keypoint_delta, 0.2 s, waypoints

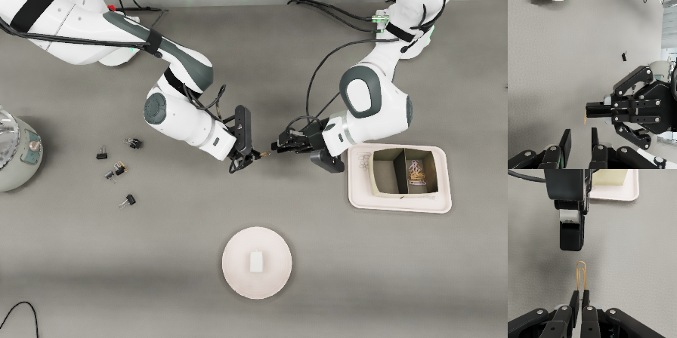R -36 902 364, 57 82 2, 3 0 -100, 8. L 30 874 376, -80 60 2, -60 -80 0, 27. Camera 1035, -4 94 34, 100 4 0

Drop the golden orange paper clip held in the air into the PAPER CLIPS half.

R503499503500500488499500504 L490510493500498497493492497
